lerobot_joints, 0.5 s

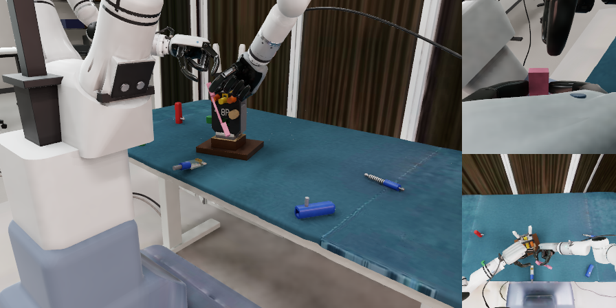R joints 101 -61 -30 -91 -108 43 105, 310 -20 215, -73 60 -32, 68 58 -45, 19, tips -9 99 117, -26 115 147, -24 69 86, -40 74 73, -55 78 62. L joints -50 -64 -11 -115 81 48 -5, 320 14 247, -25 -68 -68, 75 -59 31, 34, tips -12 93 123, 3 124 151, 10 72 83, 28 75 80, 45 79 71. Camera -314 -648 377, 70 63 -35, 67 -74 0
{"right_j1.pos": 101.0, "right_j2.pos": -61.1, "right_j3.pos": -30.4, "right_j4.pos": -91.0, "right_j5.pos": -108.0, "right_j6.pos": 42.5, "right_j7.pos": 105.1, "right_grip.pos": 18, "right_thumb_x.pos": -8.6, "right_thumb_y.pos": 99.4, "right_thumb_z.pos": 117.1, "right_index_x.pos": -25.5, "right_index_y.pos": 115.4, "right_index_z.pos": 146.9, "right_middle_x.pos": -23.9, "right_middle_y.pos": 68.8, "right_middle_z.pos": 86.0, "right_ring_x.pos": -39.5, "right_ring_y.pos": 74.4, "right_ring_z.pos": 73.4, "right_little_x.pos": -55.3, "right_little_y.pos": 77.5, "right_little_z.pos": 62.0, "left_j1.pos": -50.2, "left_j2.pos": -63.7, "left_j3.pos": -11.1, "left_j4.pos": -115.0, "left_j5.pos": 81.4, "left_j6.pos": 48.1, "left_j7.pos": -5.3, "left_grip.pos": 33, "left_thumb_x.pos": -12.0, "left_thumb_y.pos": 92.8, "left_thumb_z.pos": 123.2, "left_index_x.pos": 3.0, "left_index_y.pos": 124.2, "left_index_z.pos": 150.7, "left_middle_x.pos": 10.2, "left_middle_y.pos": 72.4, "left_middle_z.pos": 83.2, "left_ring_x.pos": 28.4, "left_ring_y.pos": 75.2, "left_ring_z.pos": 79.9, "left_little_x.pos": 45.0, "left_little_y.pos": 79.5, "left_little_z.pos": 70.7}

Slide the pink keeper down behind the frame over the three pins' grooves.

{"right_j1.pos": 101.0, "right_j2.pos": -61.1, "right_j3.pos": -30.4, "right_j4.pos": -91.0, "right_j5.pos": -108.0, "right_j6.pos": 42.5, "right_j7.pos": 105.1, "right_grip.pos": 0, "right_thumb_x.pos": -8.7, "right_thumb_y.pos": 99.3, "right_thumb_z.pos": 117.3, "right_index_x.pos": -25.6, "right_index_y.pos": 116.3, "right_index_z.pos": 147.2, "right_middle_x.pos": -23.9, "right_middle_y.pos": 68.8, "right_middle_z.pos": 86.0, "right_ring_x.pos": -39.5, "right_ring_y.pos": 74.4, "right_ring_z.pos": 73.4, "right_little_x.pos": -55.3, "right_little_y.pos": 77.5, "right_little_z.pos": 62.0, "left_j1.pos": -50.3, "left_j2.pos": -68.3, "left_j3.pos": -11.2, "left_j4.pos": -114.5, "left_j5.pos": 78.2, "left_j6.pos": 48.5, "left_j7.pos": 0.3, "left_grip.pos": 30, "left_thumb_x.pos": -12.0, "left_thumb_y.pos": 92.7, "left_thumb_z.pos": 123.4, "left_index_x.pos": 3.0, "left_index_y.pos": 124.3, "left_index_z.pos": 150.8, "left_middle_x.pos": 10.2, "left_middle_y.pos": 72.4, "left_middle_z.pos": 83.2, "left_ring_x.pos": 28.4, "left_ring_y.pos": 75.2, "left_ring_z.pos": 79.9, "left_little_x.pos": 45.0, "left_little_y.pos": 79.5, "left_little_z.pos": 70.7}
